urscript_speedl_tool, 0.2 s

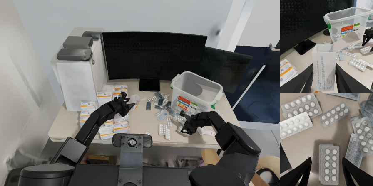R 292 908 643, -42 87 25, 51 0 86, 57. L -40 714 679, 71 26 66, 64 16 -75, 39. Camera 945, 1 69 73, 100 -1 0

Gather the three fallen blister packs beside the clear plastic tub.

speedl(in_tool([-0.036, 0.000, 0.067, -0.01, -0.02, 0.00]), a=5) # right
rq_move(106) # right
speedl(in_tool([0.000, 0.000, 0.000, 0.00, 0.00, 0.00]), a=5) # left
rq_move(161) # left
